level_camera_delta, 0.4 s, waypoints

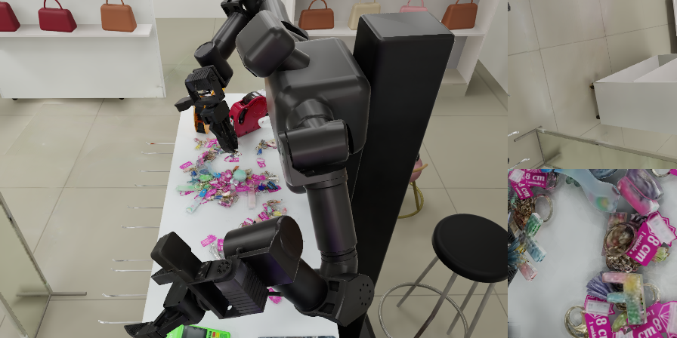R -66 922 1156, 38 91 -18, 42 0 91, 18. L -212 749 464, -79 58 22, 27 0 96, 103. Camera 989, 0 66 75, 100 -1 0

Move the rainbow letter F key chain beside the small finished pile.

R578494388499488495482
